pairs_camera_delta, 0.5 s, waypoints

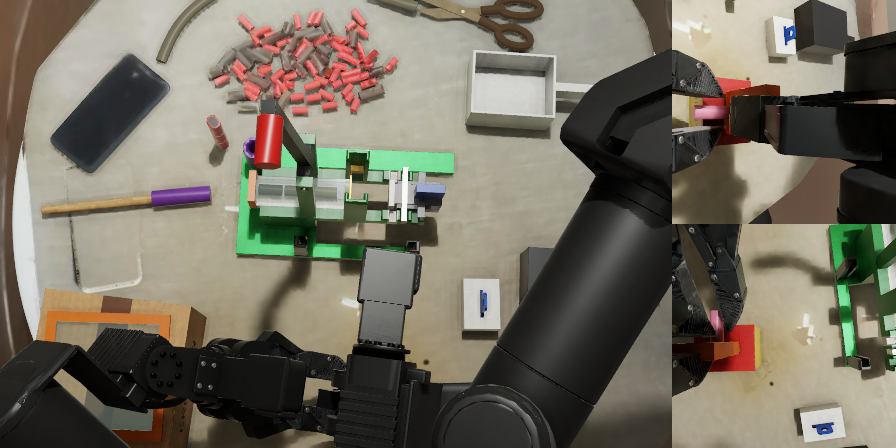R 37 172 860, 0 15 99, 99 13 -3, 14. L 4 175 899, 71 24 66, -14 97 -20, 29. Camera 1005, 0 -21 -98

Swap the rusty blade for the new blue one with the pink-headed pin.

R: rotation rx=-0.1 ry=+0.0 rz=+0.0 grip=-14 | L: position x=+4 y=+2 z=+5 rotation rx=-0.2 ry=-0.1 rz=+0.0 grip=-29
